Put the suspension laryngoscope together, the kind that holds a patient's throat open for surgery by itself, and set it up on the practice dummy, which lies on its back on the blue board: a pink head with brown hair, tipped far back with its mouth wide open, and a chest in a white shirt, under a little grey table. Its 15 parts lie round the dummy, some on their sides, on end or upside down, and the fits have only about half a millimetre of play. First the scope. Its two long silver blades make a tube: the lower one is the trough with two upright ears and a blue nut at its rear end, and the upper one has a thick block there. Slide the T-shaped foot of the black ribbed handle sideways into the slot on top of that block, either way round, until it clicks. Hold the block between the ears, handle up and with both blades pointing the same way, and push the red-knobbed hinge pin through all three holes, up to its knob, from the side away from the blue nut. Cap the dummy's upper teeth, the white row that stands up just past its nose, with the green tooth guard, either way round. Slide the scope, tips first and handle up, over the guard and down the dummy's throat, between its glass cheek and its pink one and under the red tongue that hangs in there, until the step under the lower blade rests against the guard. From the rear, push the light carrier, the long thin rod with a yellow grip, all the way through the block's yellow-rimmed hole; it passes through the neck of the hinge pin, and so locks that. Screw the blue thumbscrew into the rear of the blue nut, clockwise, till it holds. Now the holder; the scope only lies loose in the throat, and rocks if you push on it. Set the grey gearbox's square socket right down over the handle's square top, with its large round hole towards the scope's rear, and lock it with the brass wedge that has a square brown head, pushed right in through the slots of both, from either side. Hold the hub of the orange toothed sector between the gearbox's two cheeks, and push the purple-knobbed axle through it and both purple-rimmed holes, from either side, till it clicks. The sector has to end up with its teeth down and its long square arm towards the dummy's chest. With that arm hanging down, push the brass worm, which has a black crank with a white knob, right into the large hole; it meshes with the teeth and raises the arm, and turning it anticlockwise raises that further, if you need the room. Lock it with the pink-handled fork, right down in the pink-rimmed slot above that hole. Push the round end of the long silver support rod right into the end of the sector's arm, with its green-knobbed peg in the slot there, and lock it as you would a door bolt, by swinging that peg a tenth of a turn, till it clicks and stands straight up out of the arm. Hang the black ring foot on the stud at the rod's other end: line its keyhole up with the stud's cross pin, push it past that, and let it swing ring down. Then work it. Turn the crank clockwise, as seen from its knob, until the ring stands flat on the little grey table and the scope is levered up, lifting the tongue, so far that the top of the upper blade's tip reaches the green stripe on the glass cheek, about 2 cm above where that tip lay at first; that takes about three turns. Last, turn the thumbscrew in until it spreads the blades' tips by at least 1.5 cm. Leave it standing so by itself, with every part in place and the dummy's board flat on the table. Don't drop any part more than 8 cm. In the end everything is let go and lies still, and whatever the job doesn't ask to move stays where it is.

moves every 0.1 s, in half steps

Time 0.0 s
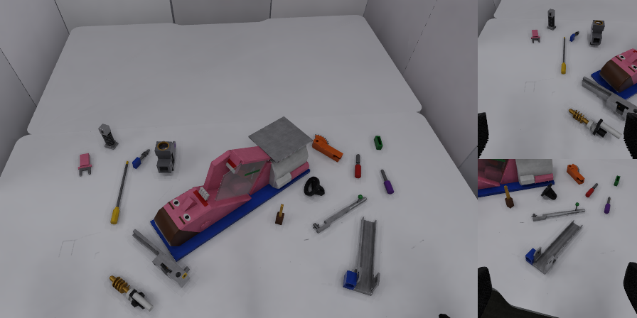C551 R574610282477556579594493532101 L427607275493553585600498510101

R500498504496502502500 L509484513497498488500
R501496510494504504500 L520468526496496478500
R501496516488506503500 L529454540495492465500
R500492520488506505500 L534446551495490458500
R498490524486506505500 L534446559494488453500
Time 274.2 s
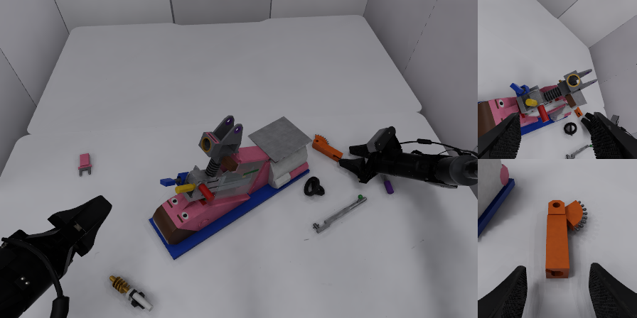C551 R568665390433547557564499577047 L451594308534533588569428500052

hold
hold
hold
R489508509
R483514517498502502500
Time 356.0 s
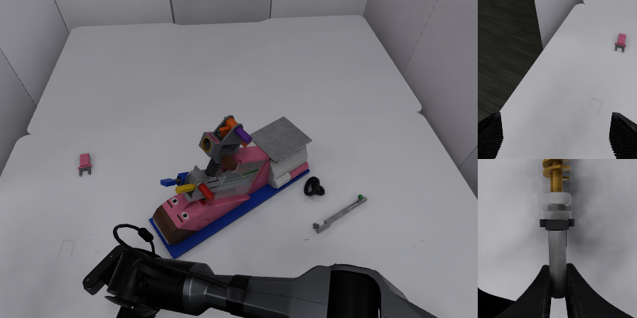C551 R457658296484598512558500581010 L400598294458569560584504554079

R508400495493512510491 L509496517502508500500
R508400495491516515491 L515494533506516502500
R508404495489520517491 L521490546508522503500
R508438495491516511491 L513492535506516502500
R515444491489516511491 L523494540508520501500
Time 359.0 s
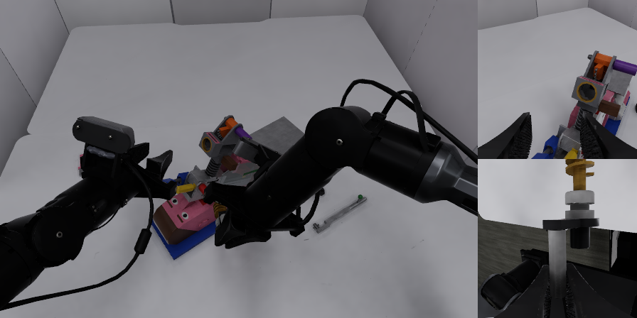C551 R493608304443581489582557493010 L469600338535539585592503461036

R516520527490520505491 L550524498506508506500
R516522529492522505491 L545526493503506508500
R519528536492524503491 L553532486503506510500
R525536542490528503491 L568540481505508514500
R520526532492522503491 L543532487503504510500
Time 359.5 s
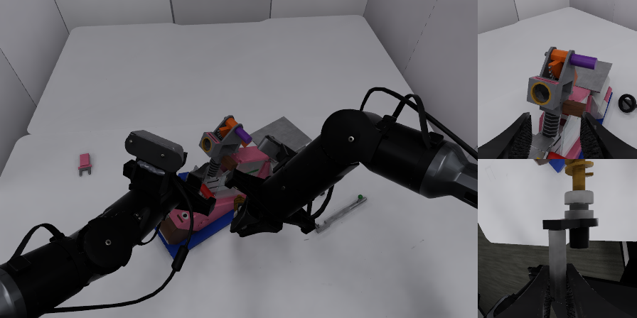C551 R499614311441580493579556476010 L483606336539538584589509455036

R521532534492524501491 L538536481503504512500
R525538538492526499491 L544540475505504516500
R531548545490530499491 L555548466504506520500
R521536534492522499491 L534538477503502516500
R523544534492524497491 L528540472502502520500
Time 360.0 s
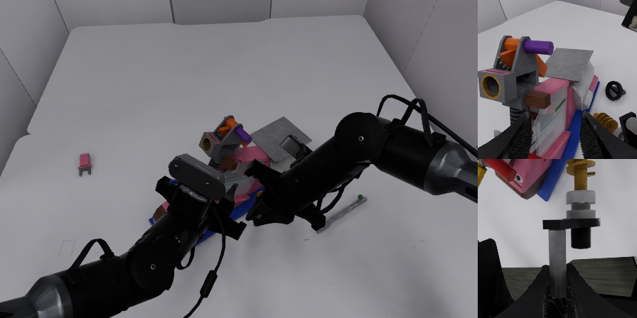C551 R504619318441581499575554463010 L493612332540539583585518451036

R531554541492526497491 L531546464504502524500
R539564545490530495491 L538554455506504531500
R527548534492524497491 L532558450506504533500
R511528517494514500491 L524554454506504533500
R502516504496506500491 L515546461506502529500
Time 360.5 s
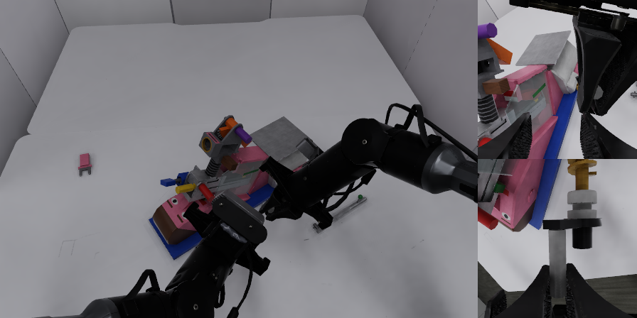C551 R510627325444583504571551451010 L502622323536542583577537448036

R498512500 L508536471504500522500
R498512500 L503532488503500516500
R496512498 L502528502501500514500
R496510498 L501526510501500512500
R498506500 L505518510503500508500
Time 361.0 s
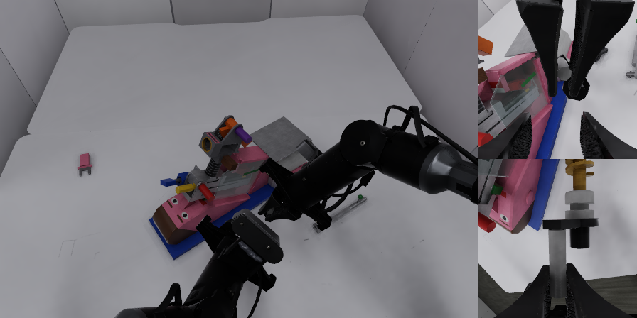C551 R510628325444583504570550449010 L505629321532546583572545448036

L503512512504500506500
L503508512504500504500
L503508514504500504500
L503508514
L501504512
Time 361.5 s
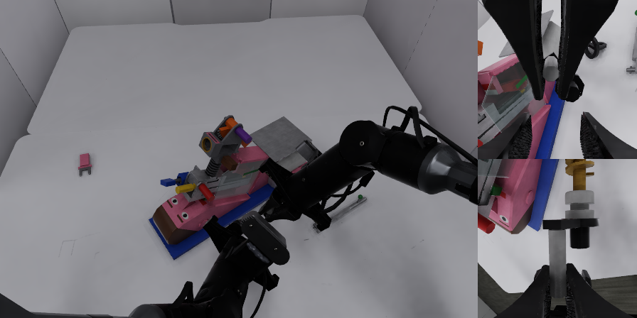C551 R510628325444583504570550449010 L506631322531546583570548447036

L497498508
L495496508
L493494508
L494494506
L496494506
L496496506
L498496504
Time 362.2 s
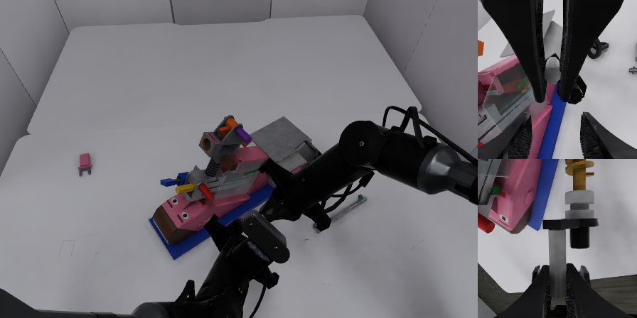C551 R510628325444583504570550449010 L506632323531545584570548448036

hold
hold
hold
L502500506500500502500
L505504512
L507506517
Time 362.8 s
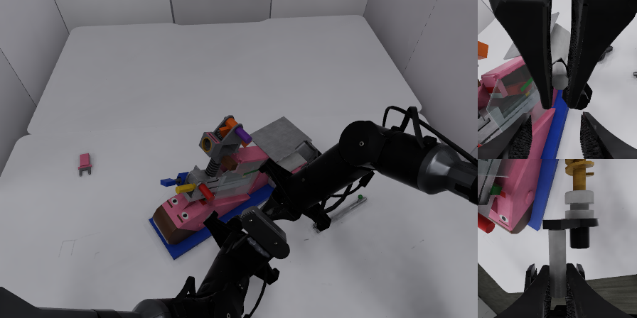C551 R510628325444583504570550449010 L506631325530544584571549449036

L507512515
L509514515
L511516513498502502500
L511518513
L511518513
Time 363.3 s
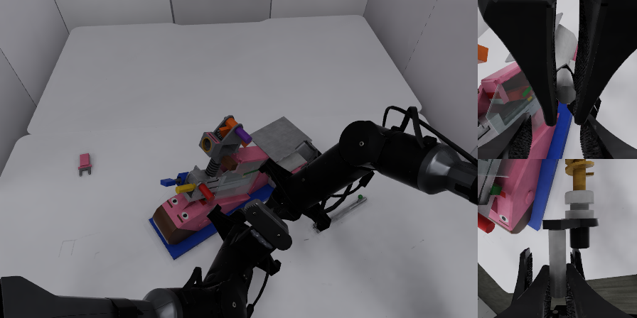C551 R510628325444583504570550449010 L507632328529544585571550450036

L510514507
L510514505
L509516509
R500500496 L507516509
R500500494 L507518509
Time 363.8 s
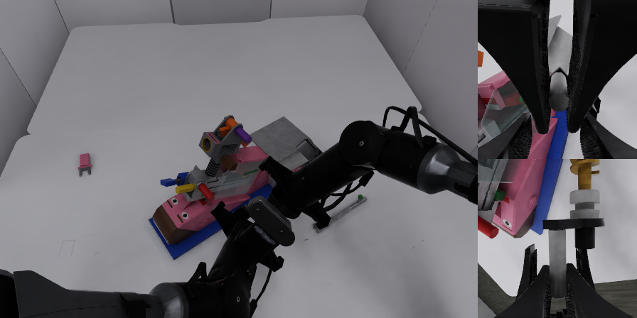C551 R510628327444582506569551449010 L509633330530543585571549450036

R499500492 L505520510
R499498490 L505520510
R497498488 L504518506
R495498486 L500518504
R493496485 L500518504
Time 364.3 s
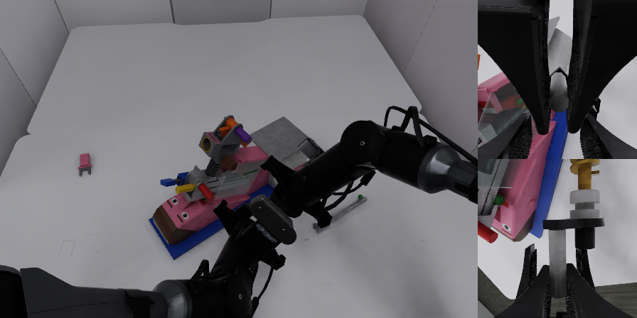C551 R511629328444583507569551449010 L510633331531543585571549449036

R493496485 L500516504
R493496485 L498516504
R493496485 L498516504
R493496485 L498518504
R493496485 L498518504
R493496485 L496512496
R493496485 L495508488498500502500
R493496485 L493504481500502502500
R493496485 L490500475
R495496490 L491500481
R498496498 L495500490
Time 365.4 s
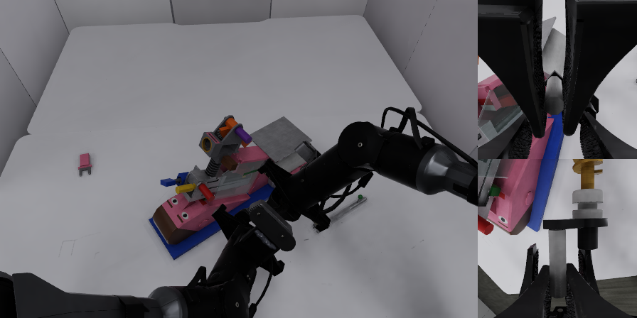C551 R510629325444583504570550449010 L510633328532543584570549448036

R502496504 L492502495
R504498504 L492502497
R504498504 L492502497
R504498504 L492504497
R502500504 L494504498
R502500504 L496504498
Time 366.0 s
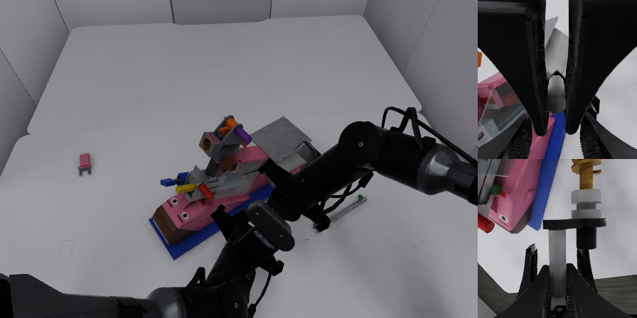C551 R510628325444583504570550449010 L509632328531543585570550449036

R502500504 L498504498
R502500504 L500504498
R502500504 L500504498
R502500504
R502500504
R502500504
R502500504
R502500504
R502500504
R502500504
hold
L498504496498500500500
L494506496494498502500
L498508502494498502500
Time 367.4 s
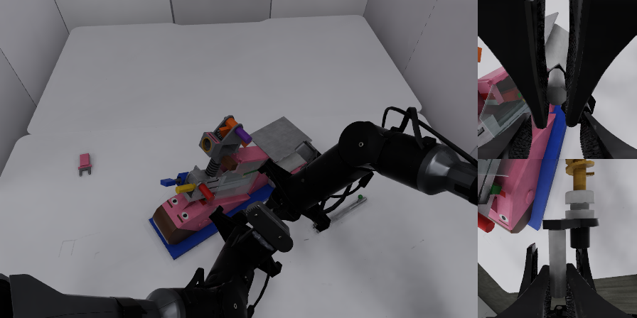C551 R510628325444583504570550449010 L508634328530545584570550449036

L504508506
L507506513
L511504519
L509504517
L509506519
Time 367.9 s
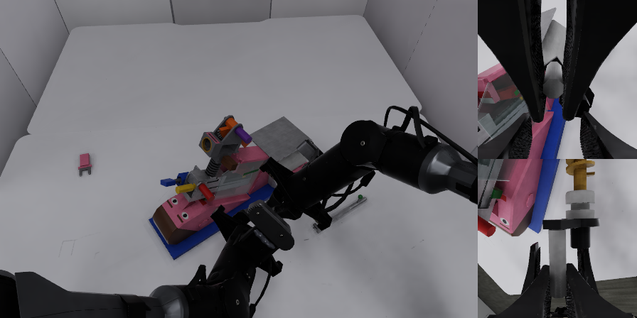C551 R510628326444583505569550449010 L508635329529546584570549449036

R496500496 L508508521
R496500494 L509508517
R495500492 L505506512
R493500489 L503506510
R495500490 L503506512
R495500490 L503506510
R495500490 L503506510
R495500490 L503506510
R495500490 L503506510
R495500490 L501506512
R495500492 L500500504
R495500492 L498494494502500500500
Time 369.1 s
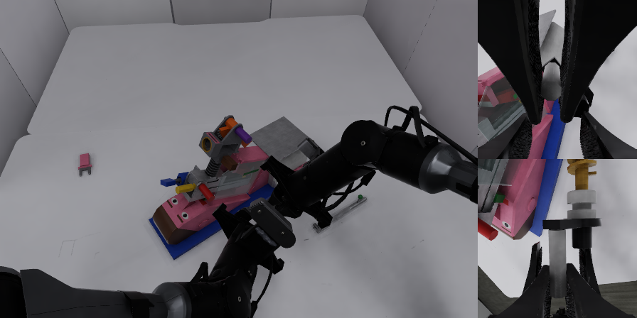C551 R511628327444583506570551449010 L509635330530545584570549448036

R495500490 L497490488504502500500
R497500492 L493484483
L495486492
R504500504 L496488500
R505500508 L496488506504498496500
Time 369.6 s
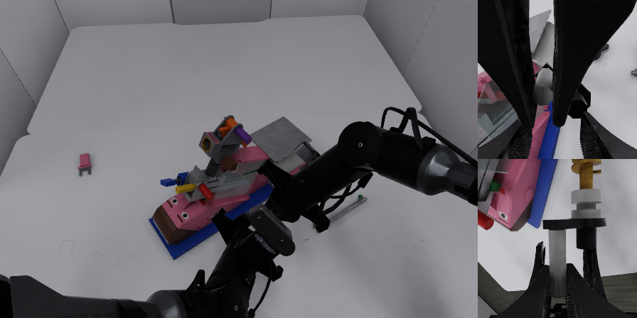C551 R509628325443582503570550449010 L509634327531546583569550447036

R505502510 L496488506504498496500
R505502508 L496488506504498496500
R505500510 L498488506
R505500510 L500490506
R505500508 L500492504
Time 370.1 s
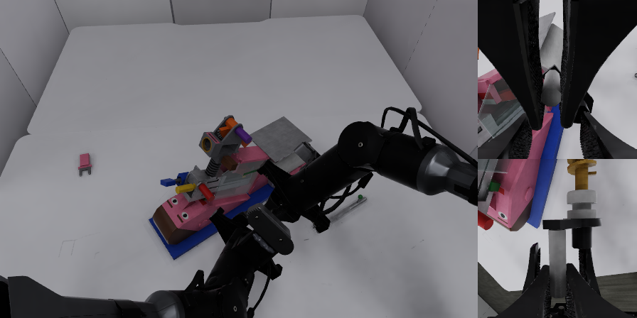C551 R509628324444582503570550449010 L508633327531544584570550448036

R503500508 L500496502
R504500506
R504500504
R502500504
R502500504
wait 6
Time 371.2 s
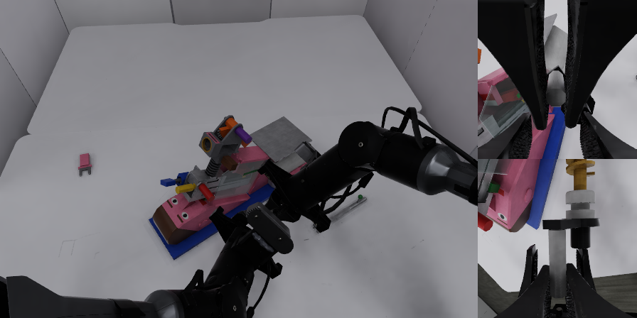C551 R510628325444583503570550449010 L508633327531544585570550449036

L500506502498498502500
L498510506494496502500
L501512510496496502500
L505514514
L507516513
L507518513
